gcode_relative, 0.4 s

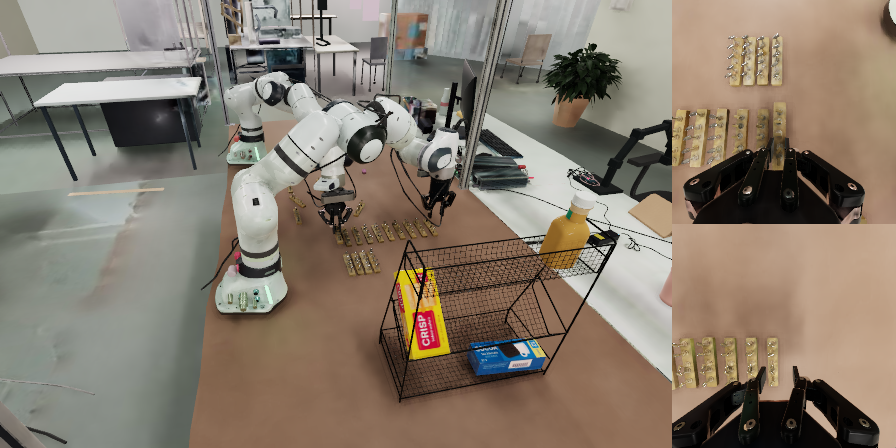R 694 -280 67, 3 -1 -100, 100 -1 3, 46. L 288 -268 38, 1 -28 -96, -100 1 -2, 22. Camera 41 -1402 865, 17 81 -57, 98 -21 0

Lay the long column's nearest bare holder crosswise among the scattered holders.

T1 G91 G1 X0.2 Y0.3 Z-0.7 A0.0 B0.0 C0.0 S46.4
T2 G91 G1 X23.1 Y56.8 Z17.0 A-0.2 B0.2 C0.4 S0.0
